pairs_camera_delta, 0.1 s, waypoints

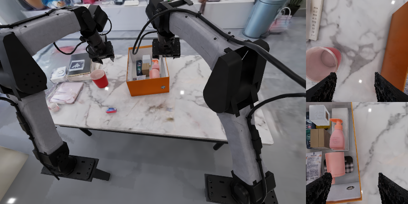R 59 -203 592, 9 11 99, 100 0 -9, 65. L -229 -206 658, 1 26 97, 97 -22 5, 54. Camera 552, -8 -57 -81

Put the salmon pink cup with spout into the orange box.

R: position x=+15 y=-1 z=-14 rotation rx=+0.9 ry=-0.1 rz=-0.4 grip=+1 | L: position x=+0 y=-1 z=-1 rotation rx=+0.3 ry=+0.1 rz=+0.0 grip=+1
